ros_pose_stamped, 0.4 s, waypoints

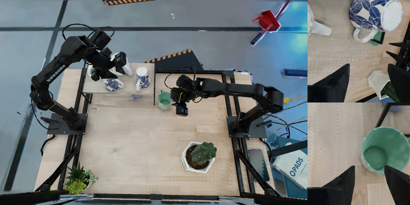R 107 -86 148, 8 53 -84, 100 -4 6, 34. L 160 180 318, -1 -55 -83, 14 -83 54, 44. Camera -288 16 1037, 40 0 -92, 2 -100 0
right_pose: {position: {x: 0.1071, y: -0.0857, z: 0.1476}, orientation: {x: -0.686, y: -0.671, z: -0.223, w: 0.171}}
right_gripper: {position: 0.0341}
left_pose: {position: {x: 0.1595, y: 0.1803, z: 0.3184}, orientation: {x: 0.955, y: 0.065, z: -0.026, w: 0.287}}
left_gripper: {position: 0.0444}

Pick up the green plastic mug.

right_pose: {position: {x: 0.1083, y: -0.0806, z: 0.1392}, orientation: {x: -0.686, y: -0.672, z: -0.222, w: 0.170}}
right_gripper: {position: 0.0344}
left_pose: {position: {x: 0.0792, y: 0.1019, z: 0.3267}, orientation: {x: 0.916, y: 0.219, z: -0.184, w: 0.282}}
left_gripper: {position: 0.0447}
